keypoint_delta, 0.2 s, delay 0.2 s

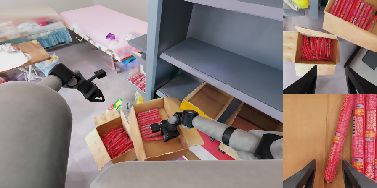R 123 723 360, -26 95 -16, -25 9 96, 40. L -202 510 464, 46 87 17, 60 -17 -78, 42. Base. Camera 1217, 0 72 69, 100 0 0

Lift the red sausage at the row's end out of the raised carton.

R499506506500500504502499495 L500500500 B500500500
